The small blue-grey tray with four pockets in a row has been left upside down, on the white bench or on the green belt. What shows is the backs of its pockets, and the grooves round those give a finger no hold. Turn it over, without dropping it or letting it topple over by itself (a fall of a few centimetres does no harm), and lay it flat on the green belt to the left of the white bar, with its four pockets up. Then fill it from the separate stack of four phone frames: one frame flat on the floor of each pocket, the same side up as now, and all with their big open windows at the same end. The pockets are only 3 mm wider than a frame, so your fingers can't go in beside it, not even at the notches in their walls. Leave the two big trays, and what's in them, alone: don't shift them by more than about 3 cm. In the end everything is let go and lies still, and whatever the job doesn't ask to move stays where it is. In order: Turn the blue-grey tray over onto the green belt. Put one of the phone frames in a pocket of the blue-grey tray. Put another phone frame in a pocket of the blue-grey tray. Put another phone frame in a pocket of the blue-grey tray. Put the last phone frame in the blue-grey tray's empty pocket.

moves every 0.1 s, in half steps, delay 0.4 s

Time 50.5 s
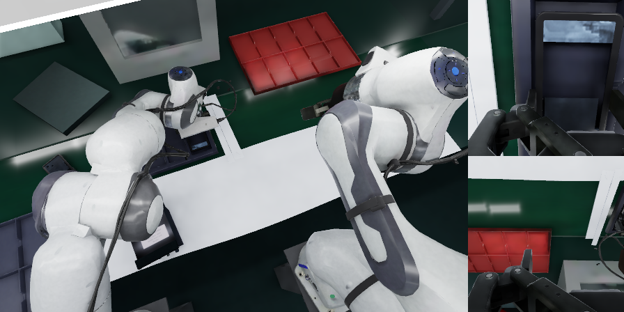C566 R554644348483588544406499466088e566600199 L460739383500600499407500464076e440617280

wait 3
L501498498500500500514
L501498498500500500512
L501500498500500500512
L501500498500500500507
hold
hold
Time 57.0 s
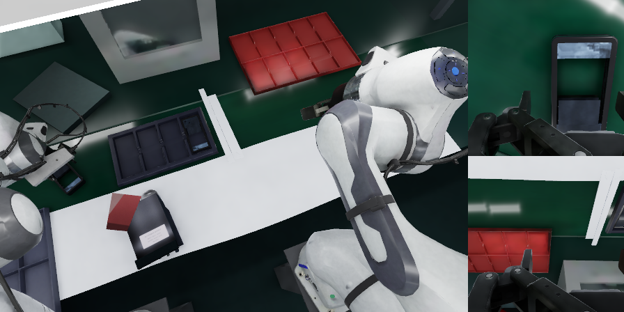C566 R554644348483588544406500466088e566600199 L345730338501600500432501427088e401597259

L474508505
L478506506
L483504506
L486502507
L488502508
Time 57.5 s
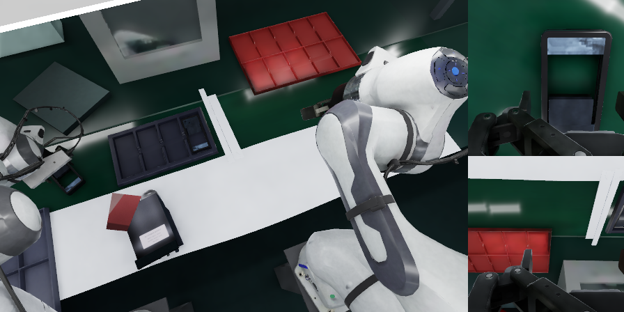C566 R554644348483588544406500466088e566600199 L342732337500600500433500426088e400598260

L488500508
L488502508
L491502507
L494502504
hold
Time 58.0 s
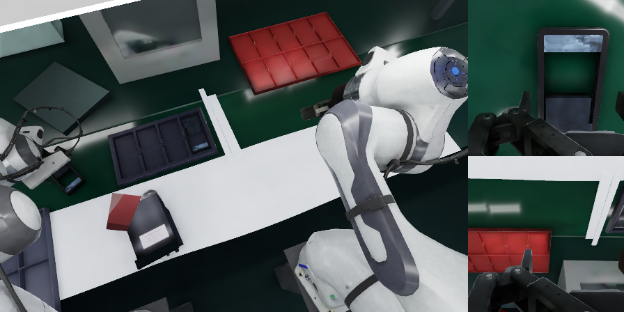C566 R554644348483588544406500466088e566600199 L341732337500600500433500426088e399599260

hold
hold
L503498497
L503498497
L503498497
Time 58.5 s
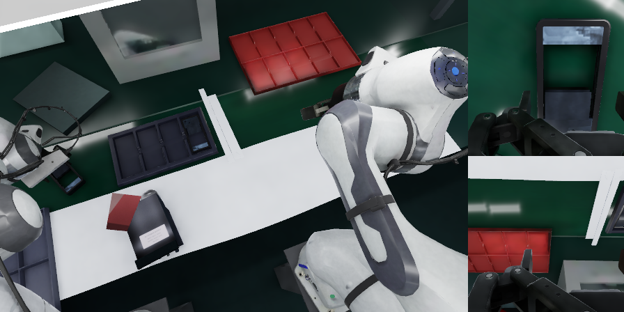C566 R554644348483588544406500466088e566600199 L339733338500600500433500426088e399600261

L503498497
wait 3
L499506502500498500500
L499514504
L497522503
L496526505
L493528508
L492528510
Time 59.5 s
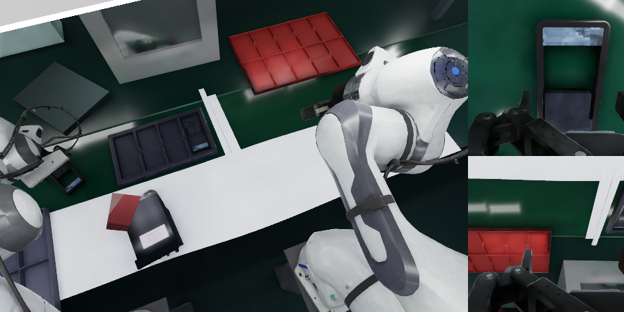C566 R554644348483588544406500466088e566600199 L340733338500600500433500426088e399600261

L489528511
L489526511
L489520511
L491514511
L492510510
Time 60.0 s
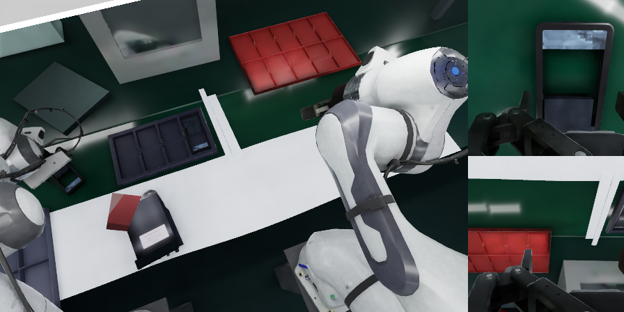C566 R554644348483588544406500466088e566600199 L340736337501600499433500426088e398602263

L492508510
L493508508
L493508508
L493508506
L496506505
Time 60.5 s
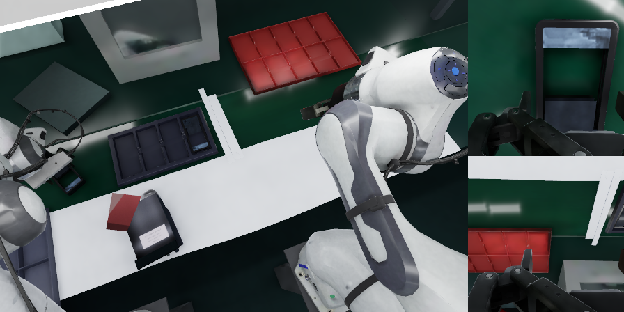C566 R554644348483588544406500466088e566600199 L339738338501600499433500425088e398603264

L497504503
hold
hold
hold
hold
